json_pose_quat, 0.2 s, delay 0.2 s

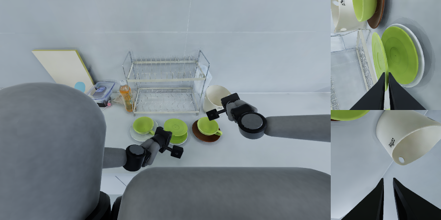R 465 -252 168, 64 -38 -66, 76 36 54, 15. L 381 42 67, 70 -51 -51, -41 29 -86, 6. Base. Camera 63 61 564, 70 1 -72, 0 -100 0
{"right": {"position": [0.465, -0.252, 0.168], "rotation": [0.407, 0.563, 0.717, 0.055], "gripper": 0.015}, "left": {"position": [0.381, 0.042, 0.067], "rotation": [0.225, -0.396, 0.772, -0.443], "gripper": 0.006}, "base": [0.000, 0.000, 0.000]}

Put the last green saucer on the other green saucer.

{"right": {"position": [0.465, -0.251, 0.168], "gripper": 0.016}, "left": {"position": [0.375, 0.037, 0.062], "rotation": [0.222, -0.393, 0.772, -0.448], "gripper": 0.000}, "base": [0.000, 0.000, 0.001]}
